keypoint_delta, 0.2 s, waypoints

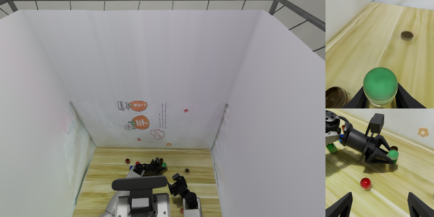R 55 1148 435, -46 50 73, 84 0 54, 70. L -6 1275 592, 86 41 30, 33 -1 -94, 34. Camera 1332, -1 72 69, 100 1 0

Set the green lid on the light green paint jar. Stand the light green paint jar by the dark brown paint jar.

R500500500496500497504500502 L503507501498501506502501496
